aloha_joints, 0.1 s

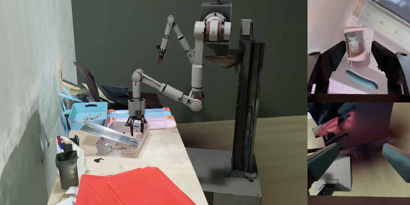R joints 123 -67 -84 -117 29 136 8, 447 -412 227, 25 0 -97, -1 -100 0, 78. L joints -90 -96 93 -115 7 115 -121, 436 418 28, 0 0 -100, 85 52 0, 50. Torso joints 644. Base. Camera 30 2158 857, 17 -92 -34, -98 -18 0
[-1.572, -1.684, 1.615, -2.013, 0.127, 2.012, -2.111, 0.64, 2.138, -1.164, -1.461, -2.050, 0.511, 2.369, 0.144, 1.00, 0.644, 0.000, 0.000, 0.000]

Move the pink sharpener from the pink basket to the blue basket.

[-1.574, -1.684, 1.615, -2.020, 0.127, 2.031, -2.111, 0.12, 2.138, -1.164, -1.461, -2.050, 0.511, 2.369, 0.144, 1.00, 0.644, 0.000, 0.000, 0.000]
